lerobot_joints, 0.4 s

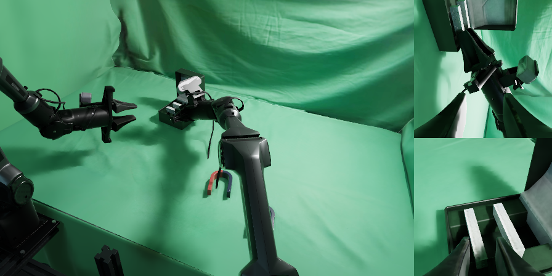R joints 30 156 -135 70 35 -84, 521 157 56, 35 83 -44, 92 -39 0, 21. L joints 5 85 -19 38 -54 -105, 347 220 130, 87 -43 -23, 20 -10 97, 30. Camera -304 -330 655, 72 35 -60, 44 -90 1
{"right_j1.pos": 30.5, "right_j2.pos": 156.0, "right_j3.pos": -134.7, "right_j4.pos": 70.1, "right_j5.pos": 34.6, "right_j6.pos": -84.5, "right_grip.pos": 21, "left_j1.pos": 4.8, "left_j2.pos": 85.4, "left_j3.pos": -19.4, "left_j4.pos": 37.5, "left_j5.pos": -54.2, "left_j6.pos": -104.7, "left_grip.pos": 30}

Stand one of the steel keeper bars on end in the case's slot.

{"right_j1.pos": 31.1, "right_j2.pos": 157.7, "right_j3.pos": -136.7, "right_j4.pos": 71.0, "right_j5.pos": 34.1, "right_j6.pos": -85.0, "right_grip.pos": 22, "left_j1.pos": 4.8, "left_j2.pos": 85.4, "left_j3.pos": -19.4, "left_j4.pos": 37.5, "left_j5.pos": -54.2, "left_j6.pos": -104.7, "left_grip.pos": 30}
